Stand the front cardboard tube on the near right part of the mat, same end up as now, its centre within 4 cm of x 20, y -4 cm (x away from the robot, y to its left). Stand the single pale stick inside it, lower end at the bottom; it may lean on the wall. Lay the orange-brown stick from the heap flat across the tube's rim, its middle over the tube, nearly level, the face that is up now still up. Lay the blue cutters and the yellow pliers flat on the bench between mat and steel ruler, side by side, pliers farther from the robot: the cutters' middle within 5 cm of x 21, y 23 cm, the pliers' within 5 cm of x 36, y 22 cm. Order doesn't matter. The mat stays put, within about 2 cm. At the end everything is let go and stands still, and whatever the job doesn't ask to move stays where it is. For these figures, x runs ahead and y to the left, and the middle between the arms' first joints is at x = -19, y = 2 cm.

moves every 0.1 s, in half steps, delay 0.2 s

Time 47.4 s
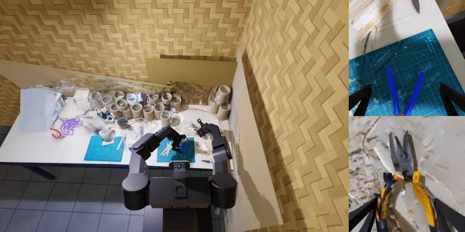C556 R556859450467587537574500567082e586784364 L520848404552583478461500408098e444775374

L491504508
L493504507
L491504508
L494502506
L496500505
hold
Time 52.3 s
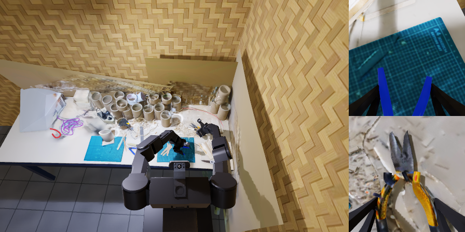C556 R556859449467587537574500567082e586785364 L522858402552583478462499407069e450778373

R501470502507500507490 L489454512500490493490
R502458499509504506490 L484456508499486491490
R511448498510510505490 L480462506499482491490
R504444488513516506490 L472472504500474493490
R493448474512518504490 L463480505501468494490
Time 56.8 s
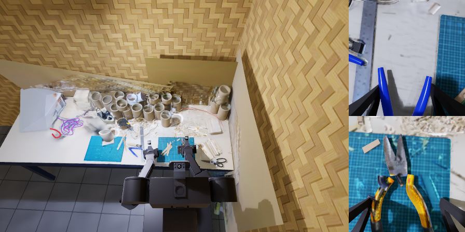C556 R525858407498587549600501503100e566819317 L454857400492583555599500515069e424815305

L502512506
L500508507
R496500498 L501504509
R496500498 L501502509499498498520
R496500498 L501500509499498498520
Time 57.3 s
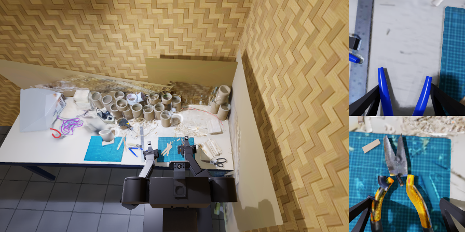C556 R525858408498587550600500504100e567818319 L454860399492584554599500515069e425815305

R496500498 L501500509499498498519
R496500498 L501500509
L503500508
L500500507
L500500504
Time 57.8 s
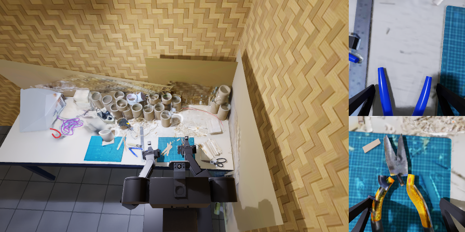C556 R525858407498587550600499504100e567818319 L454860400492584554599500516088e425815306

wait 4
R498496501 L500496500
R500494500 L500492500
R500484500 L501480502
R499472503 L501468502
R508460505 L512456504
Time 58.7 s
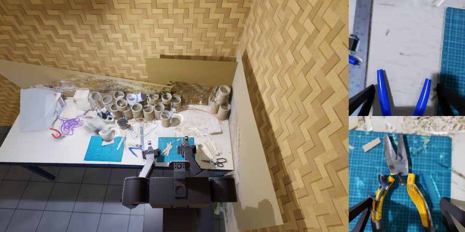C556 R525858407498587548600500504100e567818319 L454860400492585552599499516088e425815307

R518456505507502500500 L520444509506504501500
R538454504512504500500 L542444511506506501500
R554458499512504500500 L563446510506508501500
R568470492513506499500 L585462507503510498505
R580482487513508499500 L589470510503510498505
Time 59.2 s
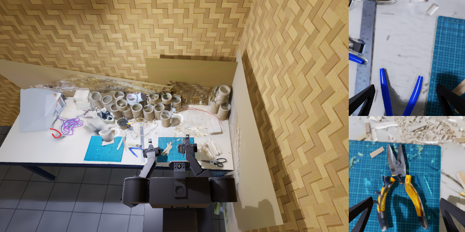C556 R528849407498585553600500504100e571818317 L459852400491586551599501516088e427815310

R571488485509508499500 L575478507502508499500
R571490488512508500500 L573484506500508500500
R574486493514508500500 L573490503500508500500
R584492487513508499500 L581494505498508501500
R563496491509506499500 L553496502
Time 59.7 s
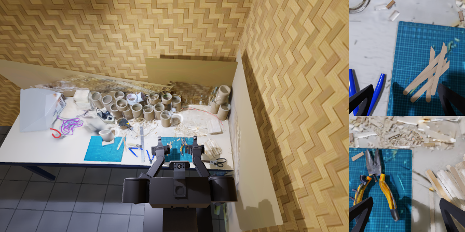C556 R542846405501579562600500499100e580818310 L478847402496586551600499510092e437817315

R556496491507506500500 L550496504500506500505
R549490495510504501500 L546498502499506503505
R562492489508506497500 L550498501
R553496490505506497500 L549494502
R540494496507504500500 L534496502500504500500
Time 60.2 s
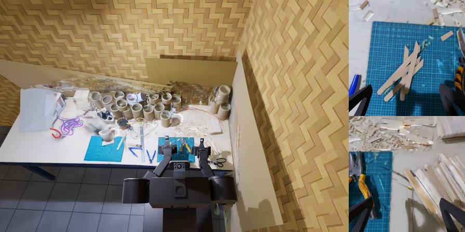C556 R553845403503574567600500496100e587816303 L489847403497586550600499506096e445817319

R531492497506504501500 L524498501
R539496494503504498500 L523496499
R533494496503504498500 L523496499501504502500e504496517
R528494496504504500500 L519496500e500494519
R524494497 L513496501
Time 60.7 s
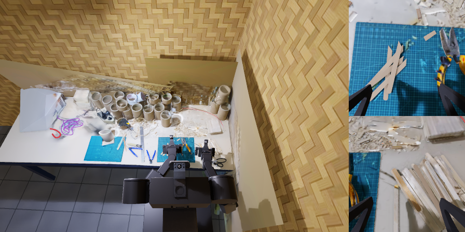C556 R560845402505572569600499494100e591815299 L498846403499587550600499505096e451817322

R526496496 L510500501
R528496496503504498500 L511502498
R528494499 L514500500499504503500
R519496497 L513494501e497496514
R516494499 L506494501e493496512
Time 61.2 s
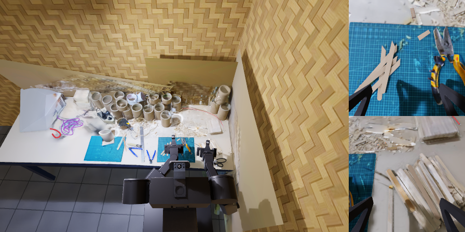C556 R563845401506570571600500493100e592815297 L501846403499587549600499503096e452817324

R514494500
R514494500 L498502497
R514494500 L498502497
R512496500 L498502497
R506498498 L496502498
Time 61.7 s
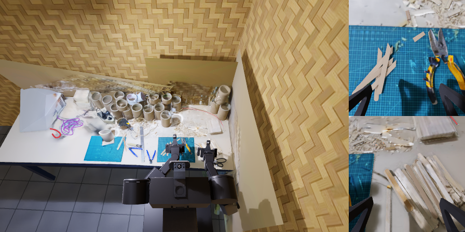C556 R564845401506570571600499492100e592815297 L502845404500587550600499502096e452816326

L494502499
L496500498
hold
hold
hold
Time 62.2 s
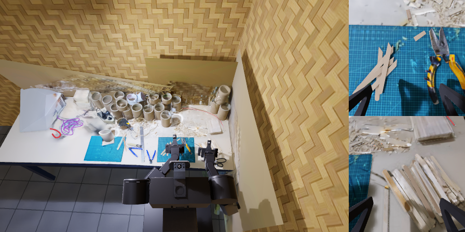C556 R565844401507570571600499492100e593814297 L502845404499587550600500502096e452816327

hold
L517500501501500497500e506496510
L559506503500502493500e521486537
L600512505500504496500e541472569
L608514510e557460589
L599512506502504506500e562458582
L558510501502502511500e543470553
